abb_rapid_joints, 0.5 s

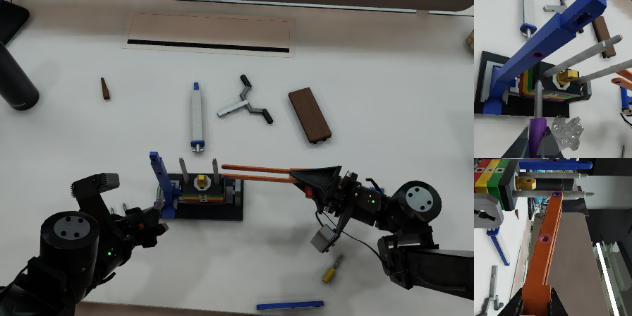R joints 9 122 49 75 -61 -91, 421 -89 118, 35 94 0, -1 0 100, 18. L joints -24 73 38 0 3 -43, 343 139 136, 71 -40 -58, 3 -81 59, 11. Camera 149 0 765, 42 2 -91, 5 -100 0
T_ROB_R: MoveAbsJ [8.7,121.9,48.5,75.1,-60.9,-91.1], vmax, fine, tool0;
T_ROB_R: g_MoveTo 17.9;
T_ROB_L: MoveAbsJ [-24.3,72.6,38.1,0.4,3.5,-42.6], vmax, fine, tool0;
T_ROB_L: g_MoveTo 11.3;

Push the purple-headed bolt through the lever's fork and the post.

T_ROB_R: MoveAbsJ [10.8,122.7,48.5,76.3,-57.9,-90.1], vmax, fine, tool0;
T_ROB_R: g_MoveTo 0.0;
T_ROB_L: g_MoveTo 0.0;
